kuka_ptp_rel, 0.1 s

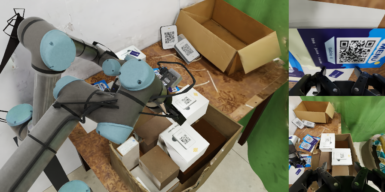R joints -71 -55 -111 -77 83 -164, 379 -269 431, 47 2 -88, 2 -100 -1, 88. L joints -82 -113 -115 -78 93 -176, 369 151 6, -58 -4 -81, 6 -100 0, 88. Camera -18 -615 1126, 41 50 -76, 77 -63 0

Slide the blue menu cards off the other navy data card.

R: GRIP(87.6)
L: PTP_REL {A1 -0.10, A2 -0.54, A3 0.93, A4 -0.37, A5 0.05, A6 0.07}
L: GRIP(87.1)
